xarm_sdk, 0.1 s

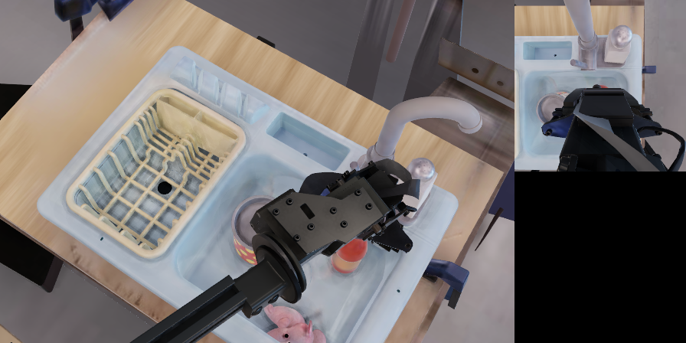R 344 -97 157, 32 2 -95, 2 -100 -1, 39. Camera 110 -136 738, 35 24 -91, 56 -83 0
arm.set_servo_cartesian([344.3, -96.8, 156.6, -179.2, -18.6, 0.7])
arm.set_gripper_position(653)

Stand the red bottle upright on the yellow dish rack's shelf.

arm.set_servo_cartesian([345.0, -98.5, 139.2, -179.3, -19.5, 0.4])
arm.set_gripper_position(662)
